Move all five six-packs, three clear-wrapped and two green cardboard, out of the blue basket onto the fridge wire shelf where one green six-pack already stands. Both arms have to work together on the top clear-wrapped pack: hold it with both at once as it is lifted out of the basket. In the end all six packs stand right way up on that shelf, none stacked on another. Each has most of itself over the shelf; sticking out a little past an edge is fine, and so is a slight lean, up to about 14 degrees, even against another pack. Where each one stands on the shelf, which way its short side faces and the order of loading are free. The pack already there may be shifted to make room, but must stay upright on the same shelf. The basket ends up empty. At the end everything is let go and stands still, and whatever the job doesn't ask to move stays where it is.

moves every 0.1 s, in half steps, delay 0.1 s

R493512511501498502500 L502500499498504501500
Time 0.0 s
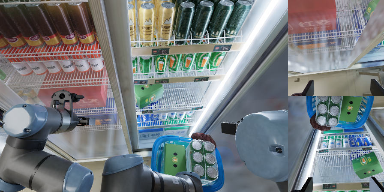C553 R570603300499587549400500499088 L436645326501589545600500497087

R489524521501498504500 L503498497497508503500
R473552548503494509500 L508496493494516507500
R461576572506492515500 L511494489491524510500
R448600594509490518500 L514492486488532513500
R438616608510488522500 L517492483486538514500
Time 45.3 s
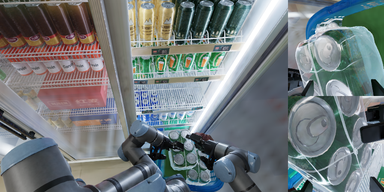C553 R564707328445565553441425531088 L549711316567574492429566525088

R492490507501502502500 L508476505
R491492505 L508478505
R493494505 L507480502
R495496504 L506480500
R494498502 L506482498
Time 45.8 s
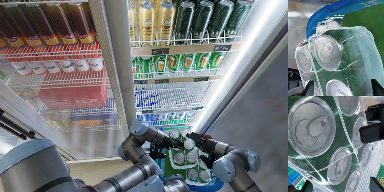C553 R564706329446565554441426531088 L549710316567574492429566525088

R494498502 L506484498
R496498501 L506484498
R496498501 L506486498
R496498501 L506486498
R494498502 L506488498
R494498500 L504488499
R494498500 L504488499
R494498500 L504488499
R496498500 L505488496
R496498500 L506490498
R496498500 L506490498
R496498500 L506490498
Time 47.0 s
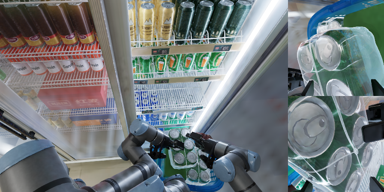C553 R564705329446565554441425531088 L549709316567574492430566526088

R496498500 L506490498
R496498500 L506490498
R496498500 L506490498
R496498500 L506490498
R496498500 L506490498
R494498500 L506490498
R494498500 L506490498
R493498498 L506490500
R493498498 L508488499
R491498499 L509488501
R492498501 L510488503
R493496503 L510484505499500498500
R491494505499502503500 L510482509
R493492509 L511478513497498497500
R492488514496504501500 L511474517
R494484519496506500500 L512470521497498497500
R494482524494506500500 L512466526496498495500
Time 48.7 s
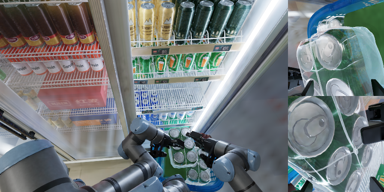C553 R565704331447565554441426532088 L549709318566574492429566524088

R496478529493508498500 L513462529494498496500
R495476532493508498500 L514460533494496496500
R495476534493508498500 L516460537495496498500
R496476536495508498500 L516460537
R496480529496506500500 L514464531
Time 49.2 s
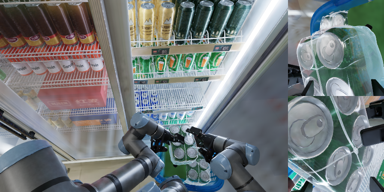C553 R565701335451568554441428537088 L549705323567574492428567520088

R497480531497506499500 L514464531499498496500
R497478531497506499500 L514464531
R497482527 L514468527
R498480529499506498500 L515468529501498497500
R497480531501506497500 L514468531
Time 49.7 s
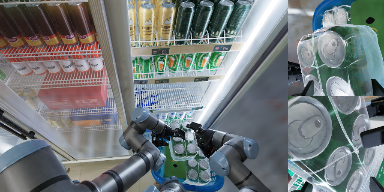C553 R566698339454570555441430540088 L550702328566574492428567518088

R497480531501506497500 L514468531
R498478535501506497500 L515468535504498499500
R499478537503506497500 L515468539506496498500
R499478539503508497500 L515468541507496497500
R498480535503506497500 L516470537507496497500
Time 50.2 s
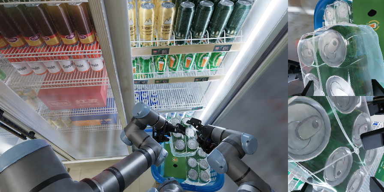C553 R567696344458571556440431542088 L551699332566575494427566517088

R499480537503508497500 L517470539509496497500
R499480539502508495500 L517470539512498498500
R498480541500508496500 L515472541514496497500
R499480543500508496500 L516472543516496498500
R499482539500508496500 L517474539516498496500
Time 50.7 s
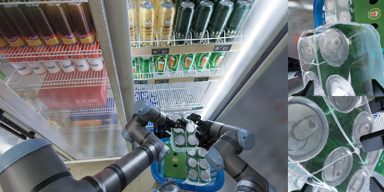C553 R568693350463572559440433544088 L552696339566575499426565518088

R499484539501508497500 L517476539518496497500
R500484540501508497500 L519476540520496497500
R500484540501508497500 L519476540520496497500
R501484542500508496500 L520478542519494495500
R501484542500508496500 L520478544519492495500
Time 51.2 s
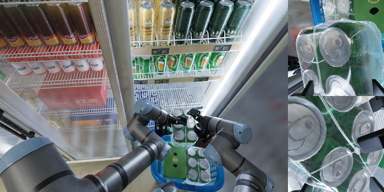C553 R569691355468573561440435547088 L553694345566575508425563522088

R501486542501508497500 L520478544519492493500
R501486542503508497500 L520478544516490492500
R501486542504508499500 L522478543514488493500
R501486542506508498500 L522478543512488491500
R501486542506508498500 L520478544509486490500
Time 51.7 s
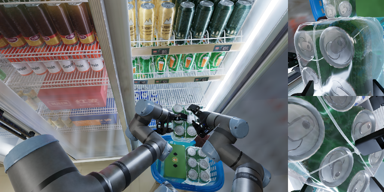C553 R570690361473573562441436549088 L554693352566573518425562522088

R500488540507508497500 L520478544508486488500
R500488540507506497500 L519476544507486489500
R499490539507506497500 L519476544507486489500
R499490539508506499500 L517476547504488488500
R500490540510506498500 L517476547504488488500
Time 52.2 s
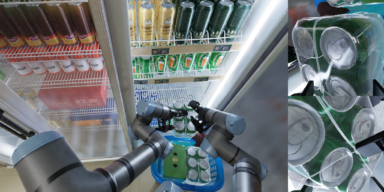C553 R572688367478572566442436550088 L555692359566570526425564518088

R498492535508504499500 L515478541504490488500
R499492537508504499500 L515480541505492490500
R499492539506504498500 L515480541507492489500
R500492540506504498500 L516480543508492488500
R497494533 L514482531507496491500
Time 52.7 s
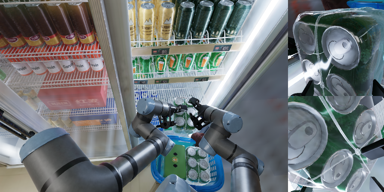C553 R573687373482570569442435550088 L556691366567567531427567515088

R498494535504504499500 L514482533507496491500
R499494537 L515482535509496490500
R500496540502506499500 L515482539511496489500
R497496533 L514484531509498490500
R498496535 L514484533509498490500
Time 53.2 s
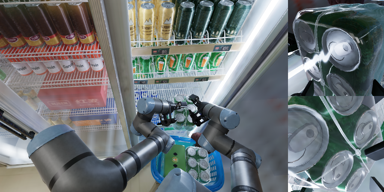C553 R575687378485569571443436551088 L557690371569563536429569515088

R499496537502504499500 L515486535509498490500
R500496540502504499500 L515486539509498490500
R498496535 L514486533507498491500
R499498537504504499500 L513488536507498491500
R497498537506504498500 L513488536505498490500
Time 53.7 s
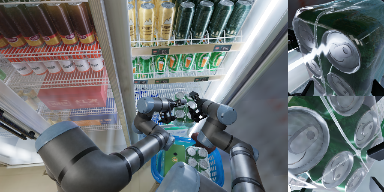C553 R576687383488569571444436552088 L558689377570559540431571516088

R498500539505504496500 L515490539505498490500
R498500539505504496500 L515490539504498488500
R498500541507502495500 L515492539502498489500
R496500542507502495500 L513492542502496489500
R496500542507502495500 L513492542502496489500
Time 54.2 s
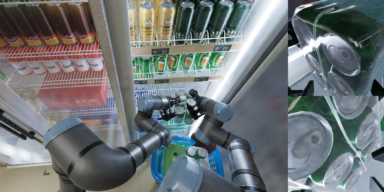C553 R577688388492568573444436553088 L559690384571556543433573516088

R494500536507502497500 L511492534500498489500
R495500538507502497500 L511492534500498489500
R493500539506502498500 L511492536500498489500
R494502541505502496500 L512494538500498489500
R492500535 L510494533501498491500
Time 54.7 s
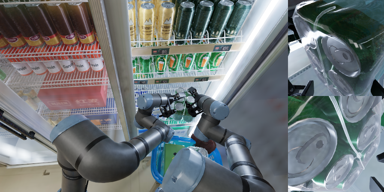C553 R578689394495566575443436552088 L559690390572553545436576514088

R492500535 L510494533501498491500
R490500536504500499500 L509492531501498491500
R490500536 L509492529504498492500
R489500534504500499500 L510492528504498492500
R490500529 L508492522504498492500
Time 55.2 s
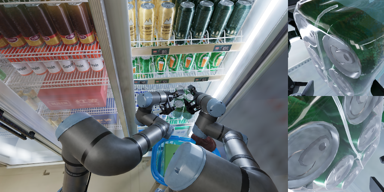C553 R578690398497565576443437552088 L559691396573551546438578512088

R489500528 L510492522502498493500
R489500528 L510492520502498495500
R490500525502498499500 L509492518502500495500
R490498525 L508492516504500494500
R489498523 L507492514504500494500
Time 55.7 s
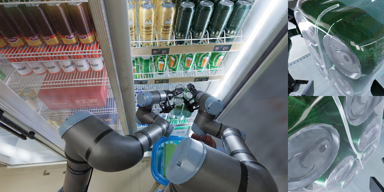C553 R579690402499565576443437552088 L559691400573549548440579511088

R491498521 L507490512504500494500
R490498519500500500500 L506490511
R489498517 L505492509
R491498516 L507492508
R490498514 L507494506503500497500
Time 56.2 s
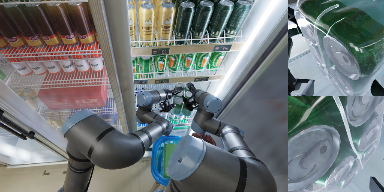C553 R578691405499565576443437553088 L559691402573547550441580512088

R492500514 L507494506
R492500512 L506494504
R492500512 L506496504
R492498512 L506496504
R492498512 L506496504
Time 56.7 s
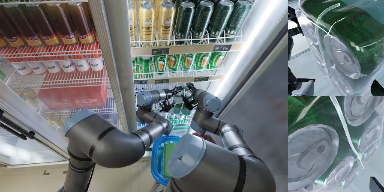C553 R579692406500565576443437553088 L559692403573546551441580512088

R491496510 L506494504501500497500
R493498509 L507496502
R492498507502498499500 L506498500
R492500507 L506498500
R494500507 L506498498
